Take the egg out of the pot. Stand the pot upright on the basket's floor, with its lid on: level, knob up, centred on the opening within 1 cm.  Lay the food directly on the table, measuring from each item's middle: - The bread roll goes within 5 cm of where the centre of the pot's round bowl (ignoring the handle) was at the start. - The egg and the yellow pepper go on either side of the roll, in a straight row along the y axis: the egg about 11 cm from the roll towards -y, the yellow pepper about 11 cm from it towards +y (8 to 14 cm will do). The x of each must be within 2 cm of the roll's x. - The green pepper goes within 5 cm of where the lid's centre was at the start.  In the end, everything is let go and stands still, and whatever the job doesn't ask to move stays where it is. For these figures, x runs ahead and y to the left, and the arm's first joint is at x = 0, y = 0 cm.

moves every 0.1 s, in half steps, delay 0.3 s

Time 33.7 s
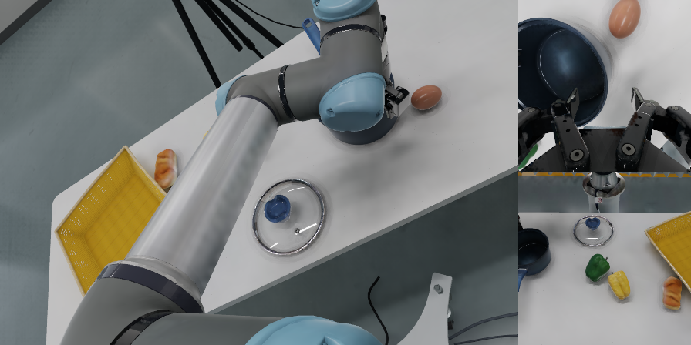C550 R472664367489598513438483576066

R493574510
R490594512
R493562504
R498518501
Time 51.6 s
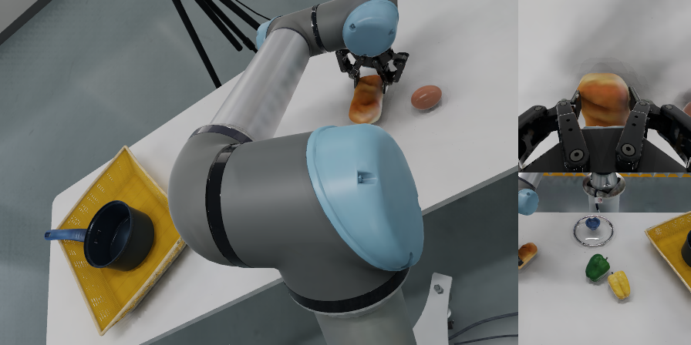C550 R466684393469595492413475543058

R501510498
R501510498
R501510498
R500510500
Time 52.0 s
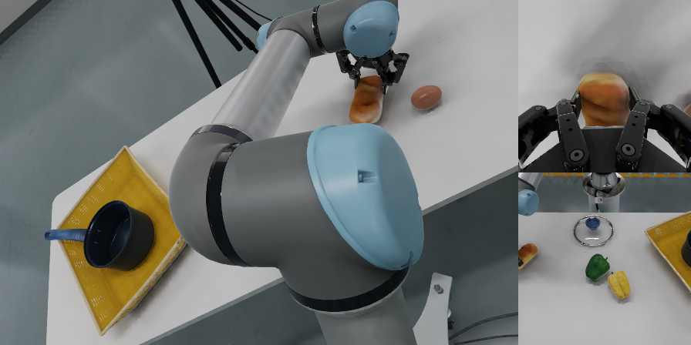C550 R466684393469595492413475543058

R500510500
R500510500
R501510498
R501510498
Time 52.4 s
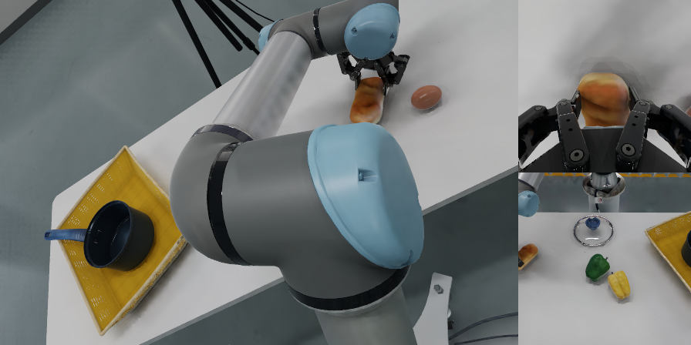C550 R466685393469595492413475543058

R500506500
R500506500
R500504500
hold
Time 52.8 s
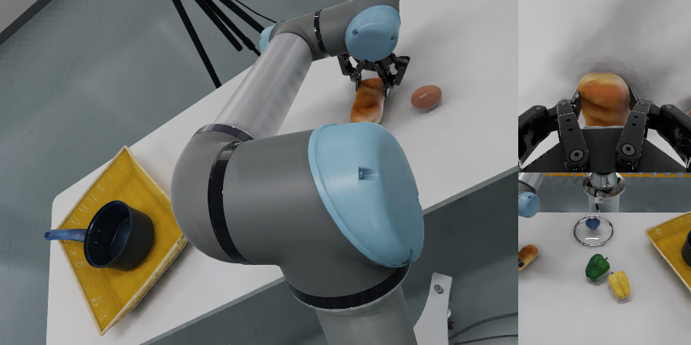C550 R466686393469595492413475543058

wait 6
R500500500500500500527
R500500500500500500527
R502500501500500500527
R502498501500500500522
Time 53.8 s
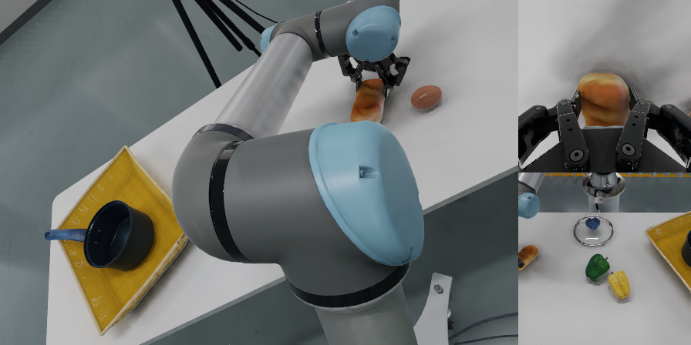C550 R466687393469595492413475543058

R506476500500498500508
R512456502502496499500
R500420485506482494500
R482402469510472488500
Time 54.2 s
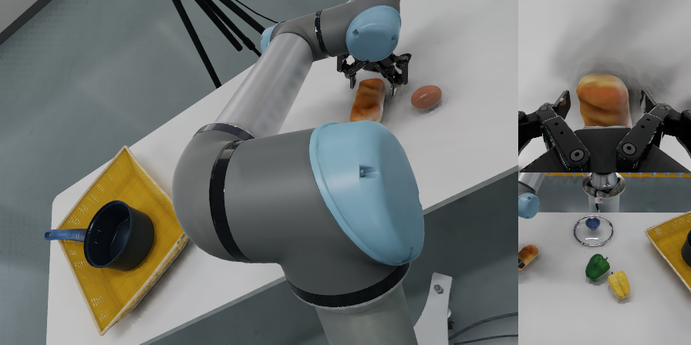C550 R466685393469595491413476543085

R480426471507476490500
R491468487504490495500
hold
hold
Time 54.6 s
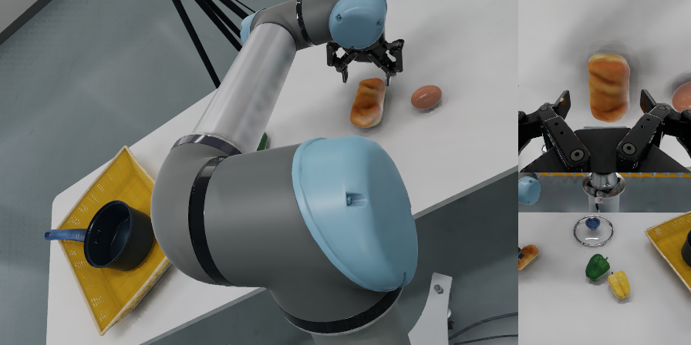C550 R464672389475597492407479530085

hold
R489498495
R456492480501492496500
R410488458502482492500
R370484431503472489500
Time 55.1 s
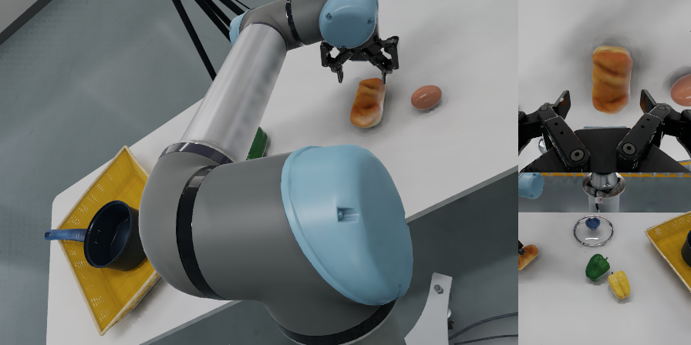C550 R464672389475597492407479530085

R349484404506468487500
R342488379508464486500
R351496358511462485500
R368506349511460485500
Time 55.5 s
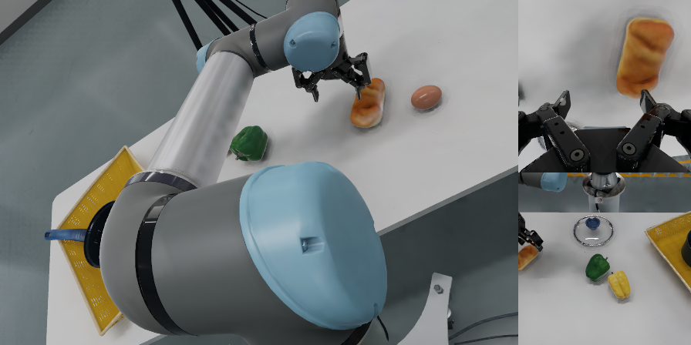C550 R444670378483598490402484516085

R394516348513462485500
R420522358512464487500
R443524378511470491500
R463522407508476494500
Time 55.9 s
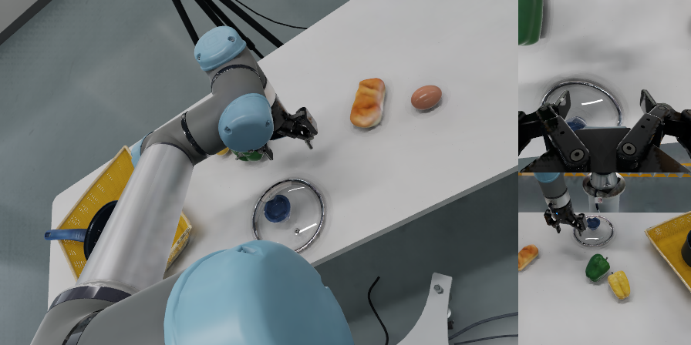C550 R419671351494600494401494490085

R480516444506486495500
R493508475503494497500
R497500495
hold
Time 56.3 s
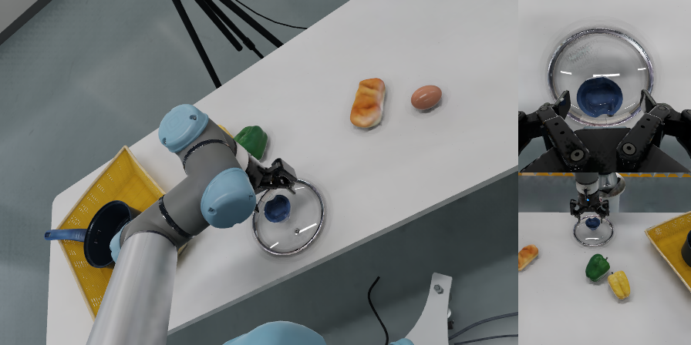C550 R411675332500600499403500474085

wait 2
R499514502
R499542502
R500556500
R501538498
